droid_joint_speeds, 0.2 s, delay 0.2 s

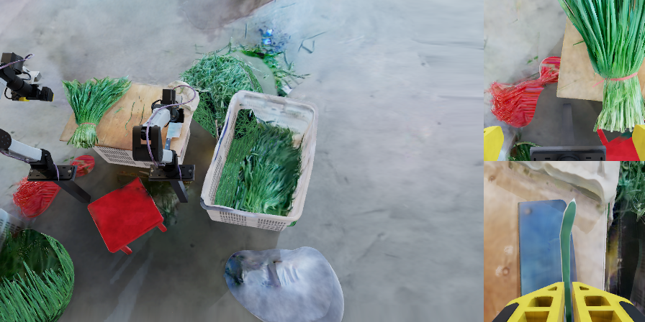R joints -3 66 34 -28 0 2, 269 -295 81, 50 -3 -87, -9 -100 -2, 5. L joints 0 76 86 -86 0 0, 243 277 252, 24 0 -97, -1 -100 0, 93. Camera -618 -603 1333, 46 0 -89, -1 -100 0

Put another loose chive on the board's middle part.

[0.89, 0.70, 0.46, 0.05, 0.39, 0.78, 0.97, 0.00, 0.00, 0.00, 0.00, 0.00, 0.00, 0.00]
